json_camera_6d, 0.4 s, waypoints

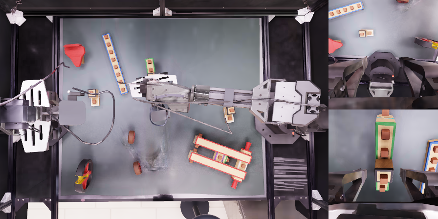R -42 -103 746, -7 -22 97, -98 19 -2, 52. L -274 18 530, -2 6 100, 7 100 -6, 54. Camera 846, 1 -4 -100
{"right": {"position": [-0.042, -0.103, 0.746], "rotation": [0.181, 0.956, 0.232, -0.981, 0.191, -0.023], "gripper": 0.052}, "left": {"position": [-0.274, 0.018, 0.530], "rotation": [0.998, -0.064, 0.028, 0.066, 0.996, -0.059], "gripper": 0.054}}

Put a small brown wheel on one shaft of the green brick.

{"right": {"position": [-0.053, -0.002, 0.742], "rotation": [0.590, 0.750, 0.299, -0.767, 0.637, -0.083], "gripper": 0.054}, "left": {"position": [-0.210, -0.028, 0.524], "rotation": [0.878, -0.463, 0.124, 0.477, 0.869, -0.135], "gripper": 0.054}}
